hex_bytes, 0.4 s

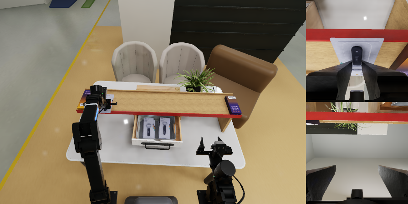R 320 744 369, 0 3 100, -100 2 0, 84. L -282 809 632, 0 83 55, -100 -1 0, 17. Camera 1095, 2 77 63, 100 -3 0

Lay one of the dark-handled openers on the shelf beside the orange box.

8008008008008008000006CEAC19E980882780EFFF
